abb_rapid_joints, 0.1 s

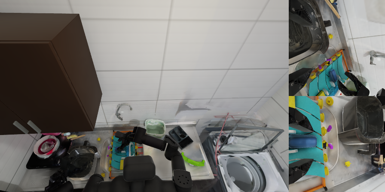R joints -64 -9 76 -88 -34 55 30, 417 194 142, 2 59 -81, 100 -2 1, 71. L joints 32 8 60 -139 1 42 -77, 264 447 231, 74 -30 -60, -39 -92 -2, 103. Camera -107 -14 1352, 70 -3 -72, -1 -100 3
T_ROB_R: MoveAbsJ [-64.1,-9.4,75.9,-87.8,-34.5,55.0,30.2], vmax, fine, tool0;
T_ROB_R: g_MoveTo 70.6;
T_ROB_L: MoveAbsJ [32.4,8.2,60.3,-139.2,0.8,41.5,-76.5], vmax, fine, tool0;
T_ROB_L: g_MoveTo 103.0;

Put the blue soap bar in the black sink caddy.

T_ROB_R: MoveAbsJ [-64.0,-9.2,76.4,-88.0,-34.6,55.1,30.6], vmax, fine, tool0;
T_ROB_R: g_MoveTo 72.2;
